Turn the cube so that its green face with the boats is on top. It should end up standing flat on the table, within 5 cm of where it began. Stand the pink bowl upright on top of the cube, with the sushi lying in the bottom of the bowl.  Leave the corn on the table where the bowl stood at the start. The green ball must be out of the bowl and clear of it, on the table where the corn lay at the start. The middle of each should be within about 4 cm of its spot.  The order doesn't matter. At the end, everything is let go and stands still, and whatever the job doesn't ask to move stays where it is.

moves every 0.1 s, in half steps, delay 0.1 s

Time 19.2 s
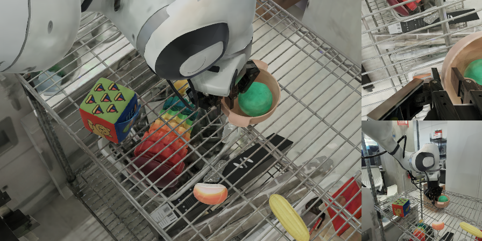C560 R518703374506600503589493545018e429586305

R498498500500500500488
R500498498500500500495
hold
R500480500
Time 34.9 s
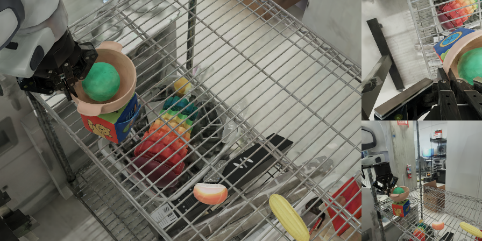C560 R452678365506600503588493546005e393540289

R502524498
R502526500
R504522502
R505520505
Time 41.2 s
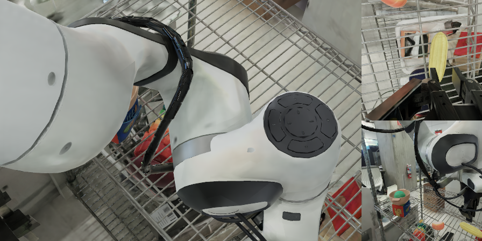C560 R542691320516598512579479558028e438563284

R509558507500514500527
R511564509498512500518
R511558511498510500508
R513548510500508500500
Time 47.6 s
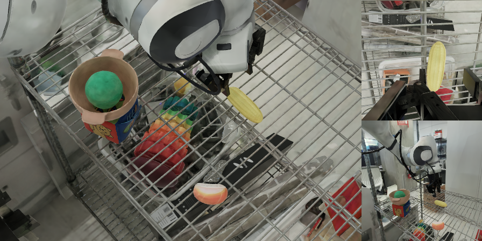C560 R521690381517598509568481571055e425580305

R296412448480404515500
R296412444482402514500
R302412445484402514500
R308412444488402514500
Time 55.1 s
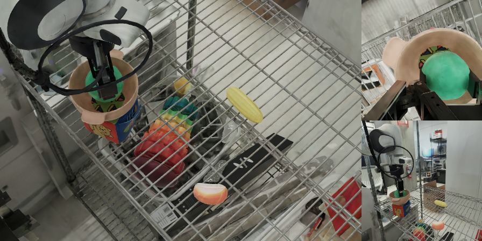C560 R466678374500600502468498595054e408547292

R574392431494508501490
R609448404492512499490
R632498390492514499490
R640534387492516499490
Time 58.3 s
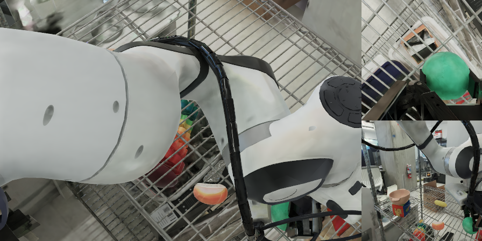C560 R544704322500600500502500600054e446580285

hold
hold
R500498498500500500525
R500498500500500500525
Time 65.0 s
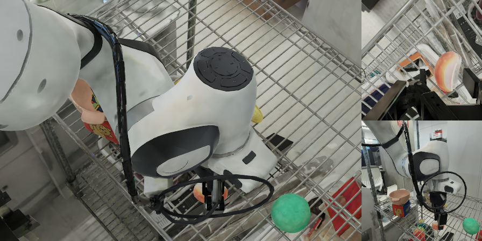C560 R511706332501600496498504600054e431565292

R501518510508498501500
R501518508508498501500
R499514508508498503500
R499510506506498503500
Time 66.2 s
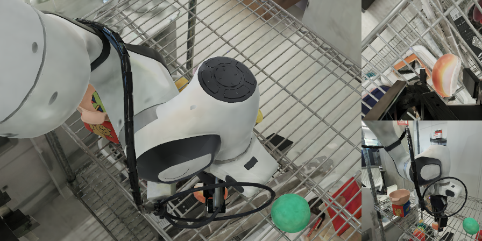C560 R512709333500600499497501600054e433566291

hold
hold
R498498500500500498460
R500498498500500498460
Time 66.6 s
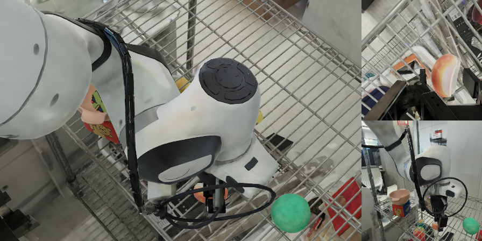C560 R512709333499600500497500600052e434566291

R500498498500502498460
R498498496498502500460
R498478496498502500470
R496456497498500500473
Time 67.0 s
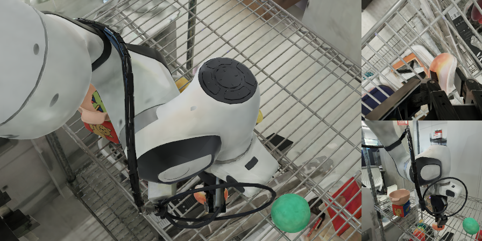C560 R512709333500600500497500600028e433566291

R492418501498500500473
R486382502498500500473
R463358510
R442346517
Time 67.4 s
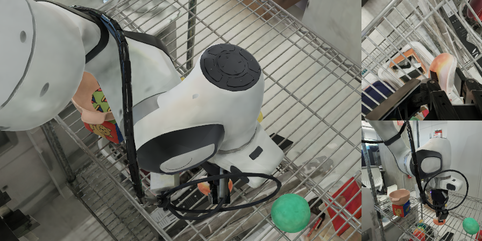C560 R513699336501600502496498600028e430561289

R413358531494502503490
R392372541492504503490
R373400551492504503490
R364420559490504503490
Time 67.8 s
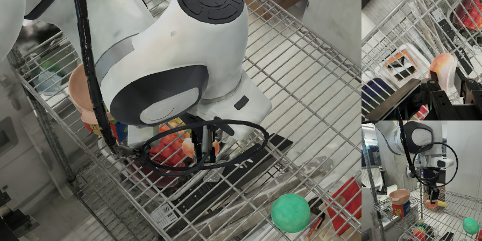C560 R505682345501600503495497600028e422551287

R360436563490504501490
R363442565490504501490
R372446562492504499490
R380448559492506499490
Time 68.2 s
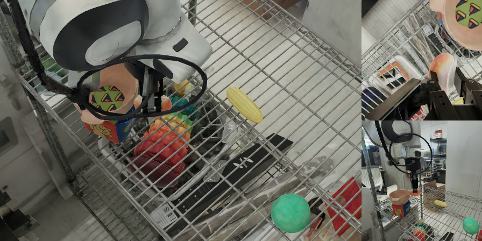C560 R485673359500600503495497600028e412545287

R399454544492506499490
R413460533492506499490
R438476518492504499490
R455492507492504499490
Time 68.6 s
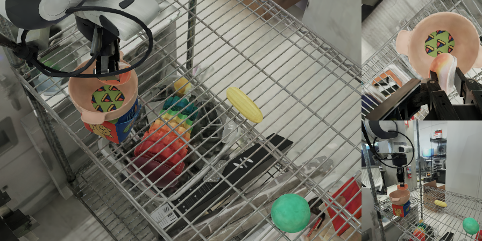C560 R470669371500600503495497600028e405543288

R473506495492504499490
R484514488492504499490
R494518483494504499490
R498518484494504497490
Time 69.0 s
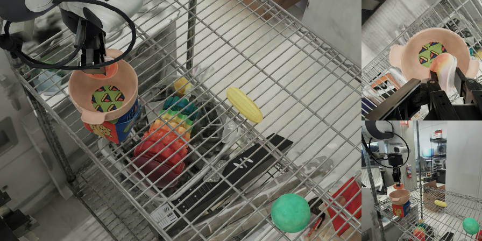C560 R465669373499600502495498600028e404543289

R501512488494504497490
R503506492496504497490
R503502494496504497490
R503500494498504496490
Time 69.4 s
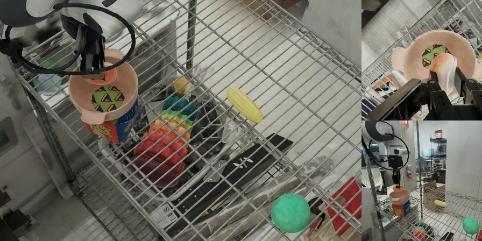C560 R465671372498600501495499600028e404543289

R503500494498504496490
R503500494498504496490
R503500494498504496490
R502500496
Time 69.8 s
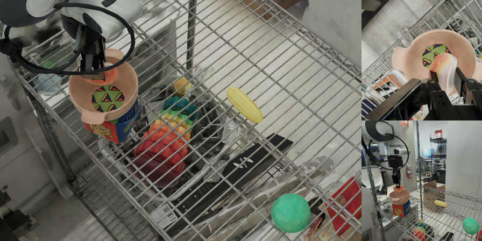C560 R465671371499600500496499600028e404543289

hold
hold
hold
hold
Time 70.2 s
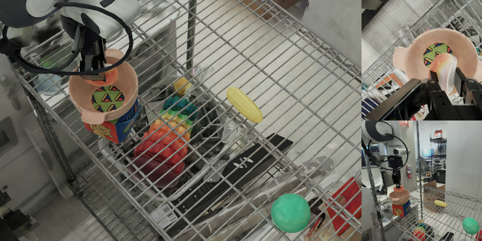C560 R465671371500600500497500600028e404543289

hold
R498518498
R498536498
R498554498
R500564502
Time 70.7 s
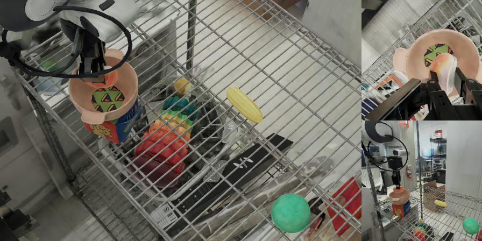C560 R465673371500600500497500600028e404544290

R502560504
R505552505
R505542507
R505534507
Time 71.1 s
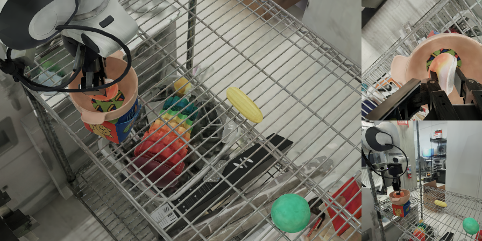C560 R464681370501600499497501600028e405547293

R503524510
R503522510
R503522512
R503522512
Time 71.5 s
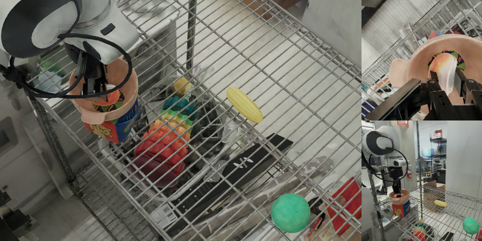C560 R464684369502600498497502600028e406548294

R503524512
R503524512
R503520512
R503514512
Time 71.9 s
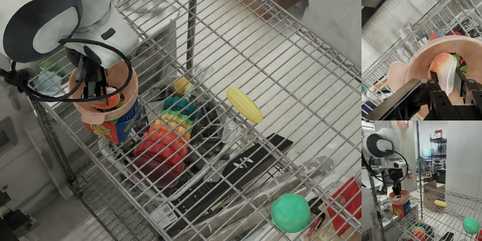C560 R464687369502600498497502600028e406549295

R504510514
R504508514
R504506514
R504506514
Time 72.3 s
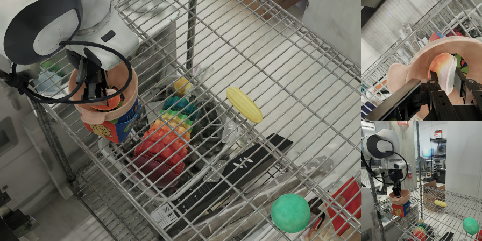C560 R464687369502600499497502600028e406550295

R505506511
R505506507
R502504504
hold
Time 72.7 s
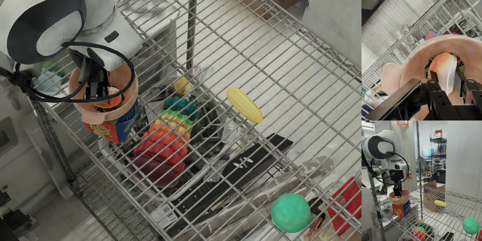C560 R465688371500600500498500600028e407551296

hold
R498498498
R498498498
R498498496
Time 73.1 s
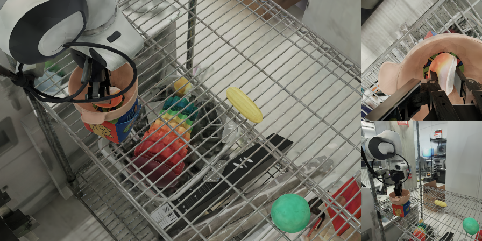C560 R465689371500600500497500600028e407551296

R498498496
R498498496
R498498496
R498498496
R498498498
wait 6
R500496500500500500531
R500496498500500500531
R500474498500500500531
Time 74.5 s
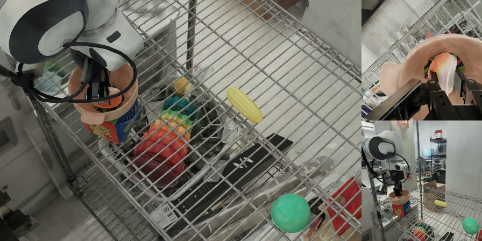C560 R465689371500600500497500600033e407551296

R500454498500500500522
R500420498500500500512
R502394496
R503386494
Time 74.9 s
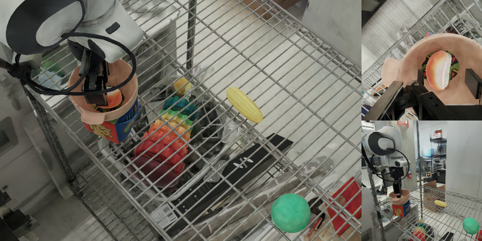C560 R464683372499600501497499600059e407548294

R503388490
R503412488495500495500
R503434488495500495500
R503466490495502495500
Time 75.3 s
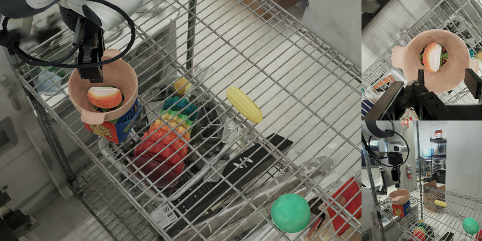C560 R464666372497600502496498600058e404542287

R505488489495502493500
R505500489495504493500
R505504489493504493500
R505506489495504493500
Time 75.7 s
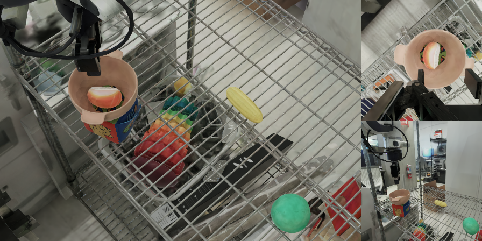C560 R464663372497600502496498600058e403540286

R507504491495504493500
R505504493495502495500
R503504496
R502504498
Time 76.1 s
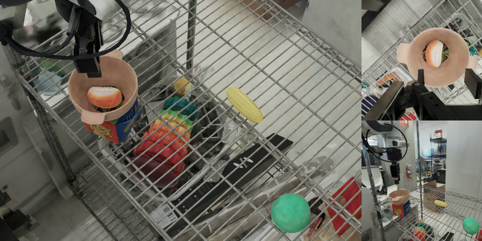C560 R465663371500600499497501600058e403540286

R502504500
hold
hold
hold
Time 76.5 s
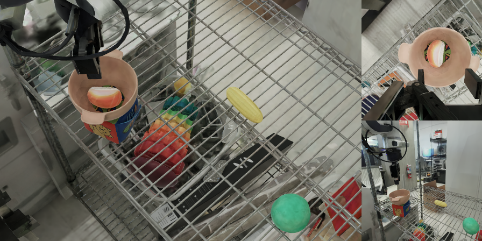C560 R465663371500600499497501600058e403540286

hold
hold
hold
hold
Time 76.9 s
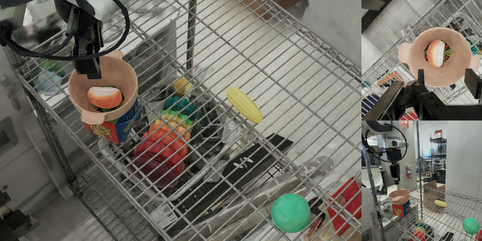C560 R465663371500600499497501600058e403540286

hold
hold
hold
hold
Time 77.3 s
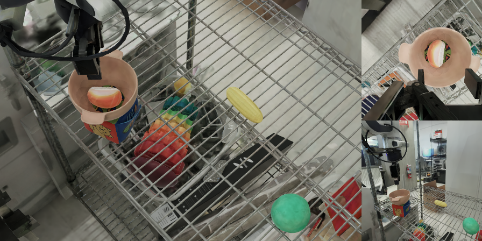C560 R465663370500600499497501600058e403540286

hold
hold
hold
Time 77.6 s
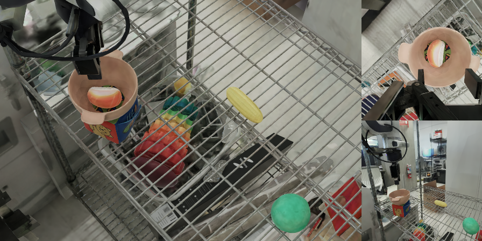C560 R465663371500600499497501600058e403540286

hold
hold
hold
hold
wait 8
done
